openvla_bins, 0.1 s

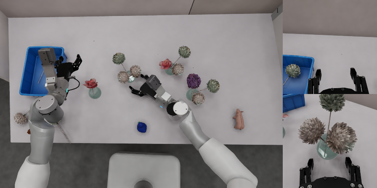R -21 -57 912, -72 -50 48, 65 -74 19, 72. L -294 -147 789, -1 -75 66, 99 -9 -8, 66. Camera 895, 0 -25 -97

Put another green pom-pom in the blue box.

127 127 128 128 128 128 255 140 131 127 133 131 126 234
